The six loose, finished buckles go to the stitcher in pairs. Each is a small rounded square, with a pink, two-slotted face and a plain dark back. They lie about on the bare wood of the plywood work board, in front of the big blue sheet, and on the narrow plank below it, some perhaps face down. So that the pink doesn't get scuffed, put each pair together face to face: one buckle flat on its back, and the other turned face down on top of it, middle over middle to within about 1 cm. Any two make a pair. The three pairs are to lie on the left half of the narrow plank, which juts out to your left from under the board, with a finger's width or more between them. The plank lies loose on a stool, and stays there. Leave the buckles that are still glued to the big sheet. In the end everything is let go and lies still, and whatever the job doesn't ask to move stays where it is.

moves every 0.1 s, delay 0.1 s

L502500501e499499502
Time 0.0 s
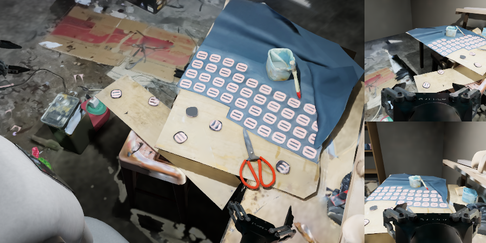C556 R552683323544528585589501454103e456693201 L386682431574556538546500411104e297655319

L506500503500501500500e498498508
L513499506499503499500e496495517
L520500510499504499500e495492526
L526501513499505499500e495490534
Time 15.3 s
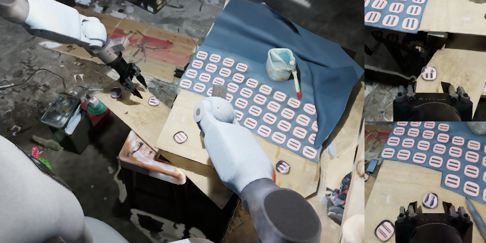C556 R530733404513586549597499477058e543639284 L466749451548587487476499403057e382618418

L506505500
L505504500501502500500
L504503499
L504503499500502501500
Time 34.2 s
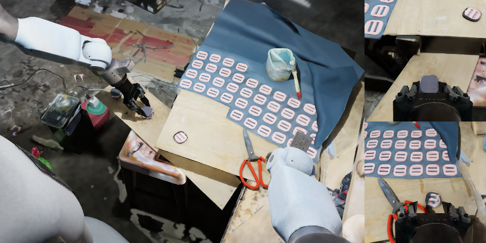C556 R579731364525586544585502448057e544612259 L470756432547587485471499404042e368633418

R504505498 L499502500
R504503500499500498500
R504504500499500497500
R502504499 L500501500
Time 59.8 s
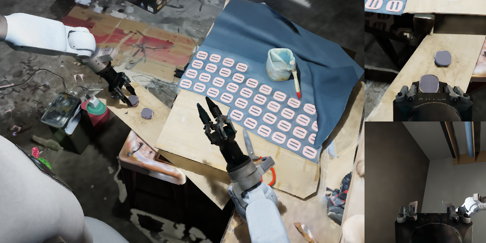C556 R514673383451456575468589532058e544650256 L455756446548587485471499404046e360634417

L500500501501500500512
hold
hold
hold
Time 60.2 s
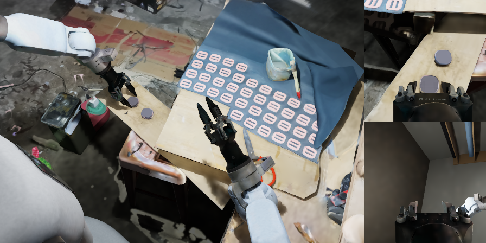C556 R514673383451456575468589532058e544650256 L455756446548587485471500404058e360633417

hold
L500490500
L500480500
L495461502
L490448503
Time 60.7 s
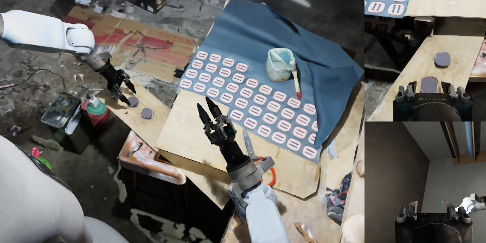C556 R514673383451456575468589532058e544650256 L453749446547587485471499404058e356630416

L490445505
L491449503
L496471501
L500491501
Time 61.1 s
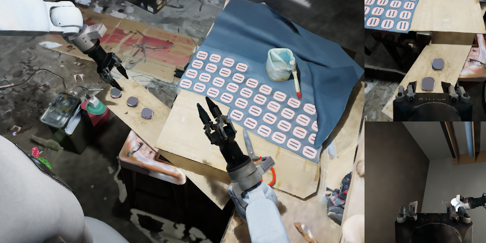C556 R514673383451456575468589532058e544650256 L449730448548587486472500404058e347624413

hold
hold
hold
hold
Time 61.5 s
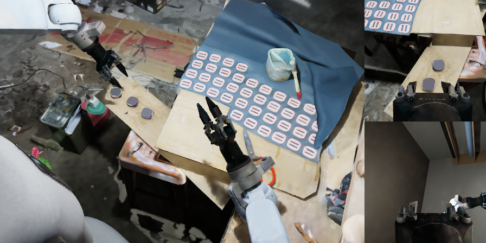C556 R514673383451456575468589532058e544650256 L449730448548587486471500404058e347623412

hold
hold
hold
hold
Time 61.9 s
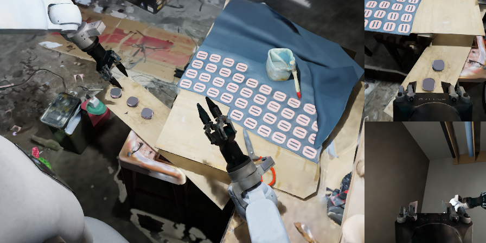C556 R514673383451456575468589532058e544650256 L449730448548587486471500404058e347623412

hold
hold
hold
hold
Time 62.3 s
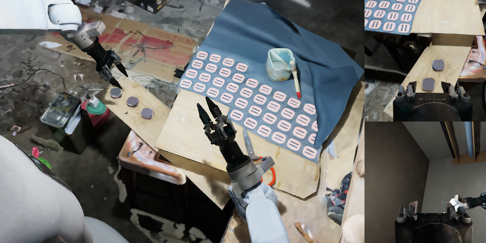C556 R514673383451456575468589532058e544650256 L449730448548587486471500404058e347623412

done
